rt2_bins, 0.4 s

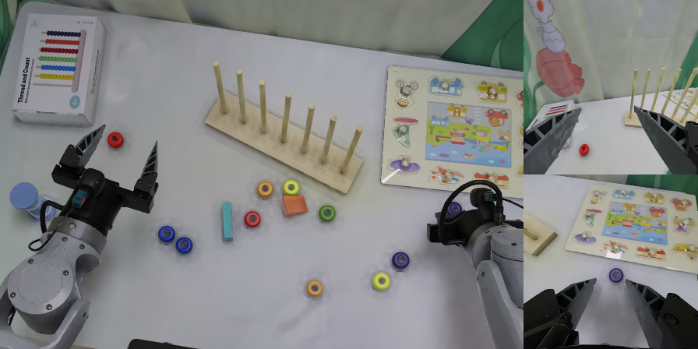R 366 -315 50, 49 11 -87, 20 -98 -1, 45. L 359 199 199, 96 -14 -26, -15 -99 -3, 78. Camera 81 -39 1092, 28 4 -96, 16 -99 0

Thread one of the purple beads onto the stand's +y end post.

0 129 127 121 127 128 128 113 128 128 128 128 128 128 0
